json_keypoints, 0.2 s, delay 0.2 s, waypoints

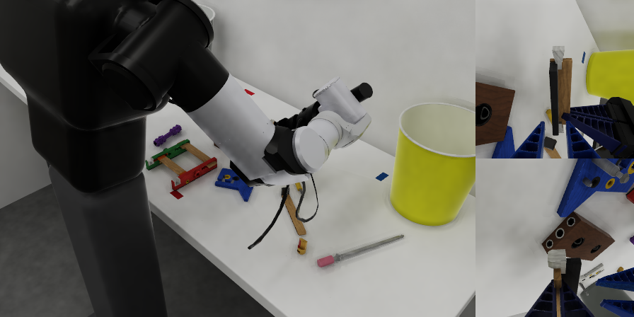R 404 -100 80, 2 64 -77, -69 56 45, 6. L 391 -32 98, 56 -67 -49, 23 -44 87, 22. Camera -364 -746 822, 54 56 -62, 72 -70 -1
{"right": {"points": [400.7, -176.8, 171.6, 412.5, -106.7, 74.1, 394.7, -92.4, 85.6]}, "left": {"points": [324.5, 48.8, 156.5, 396.3, -41.1, 116.2, 386.6, -22.5, 79.6]}}

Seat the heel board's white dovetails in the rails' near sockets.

{"right": {"points": [399.1, -175.1, 172.7, 408.0, -101.5, 77.9, 394.3, -90.4, 87.4]}, "left": {"points": [324.7, 48.4, 157.3, 396.4, -41.3, 116.7, 387.0, -23.0, 80.9]}}
